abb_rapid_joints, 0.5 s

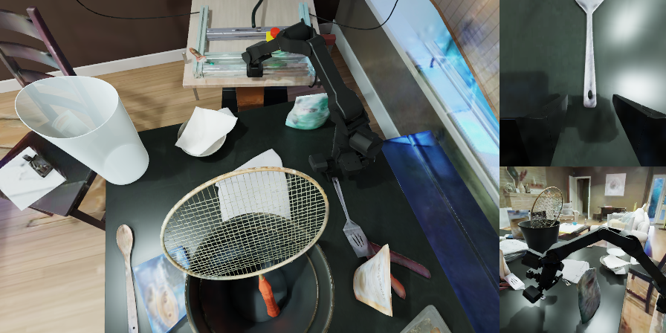R joints 32 135 107 -40 9 21, 474 261 35, 40 7 -92, 16 -99 0, 55. Camera 826 -6 834, -44 -2 -90, 1 100 -2
MoveAbsJ [31.6,135.1,107.4,-40.3,8.6,20.6], vmax, fine, tool0;
g_MoveTo 55.1;

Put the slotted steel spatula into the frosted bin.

MoveAbsJ [31.2,135.7,106.6,-39.2,8.2,20.4], vmax, fine, tool0;
g_MoveTo 43.8;
